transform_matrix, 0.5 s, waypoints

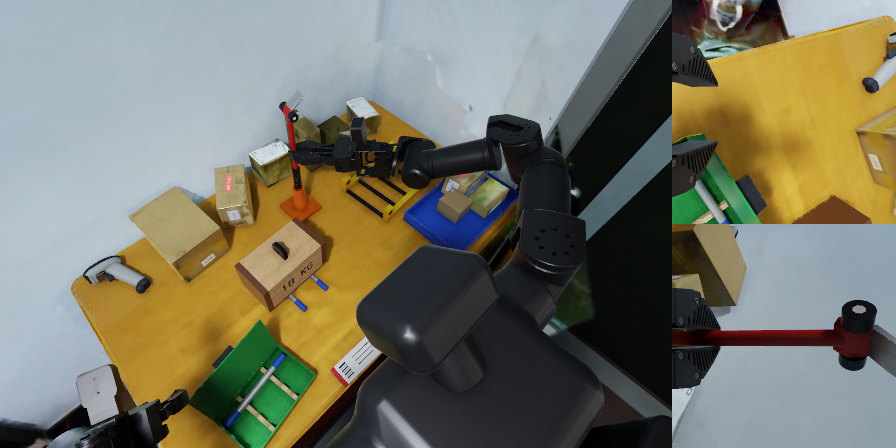R 649 -239 258, 81 57 -14, 57 -82 0, 14. L 334 352 221, 40 -14 -91, -34 -94 0, 52. Camera 21 188 1002, 41 -38 -83, -68 -73 0
right matrix: 0.112 0.570 0.814 0.649 0.078 -0.821 0.565 -0.239 0.991 0.000 -0.137 0.258; gripper: 0.014
left matrix: 0.850 -0.344 0.399 0.334 -0.313 -0.939 -0.143 0.352 0.423 -0.004 -0.906 0.221; gripper: 0.052

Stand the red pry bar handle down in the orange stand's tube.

right matrix: 0.113 0.572 0.812 0.649 0.081 -0.820 0.566 -0.239 0.990 0.001 -0.139 0.216; gripper: 0.000
left gripper: 0.053
